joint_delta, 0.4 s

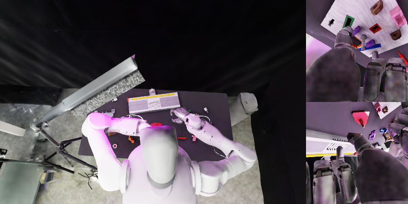R joints 49 -61 24 115 -101 8 -21, 406 -103 123, 6 37 -93, -99 -12 -11, 25, tips -43 -79 197, -42 -111 197, -26 -79 97, -5 -80 91, 14 -85 82. L joints 98 -31 -41 108 -131 -10 13, 251 7 44, 0 -1 -100, 2 -100 1, 71, tips -51 63 195, -53 150 195, -22 83 95, -3 85 90, 15 90 78. Camera 7 29 1301, 40 1 -91, 1 -100 -1

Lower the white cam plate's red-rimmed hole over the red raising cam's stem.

R500500500500500500500502t500499500i500501500 L492508498489498495496500
